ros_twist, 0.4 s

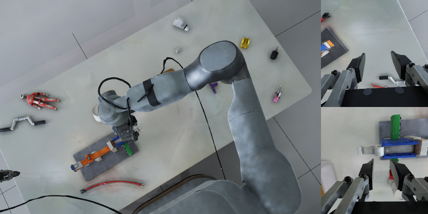R 387 17 173, -1 0 -100, 1 100 0, 30. L 443 476 189, 1 -24 -97, 46 86 -21, 44. Camera 143 0 1365, 21 -12 -97, -48 -88 0

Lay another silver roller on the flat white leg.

right_twist: {linear: {x: 0.055, y: -0.101, z: -0.002}, angular: {x: 0.04, y: -0.07, z: -0.33}}
right_gripper: {position: 0.031}
left_twist: {linear: {x: 0.000, y: 0.000, z: 0.000}, angular: {x: 0.00, y: 0.00, z: 0.00}}
left_gripper: {position: 0.045}
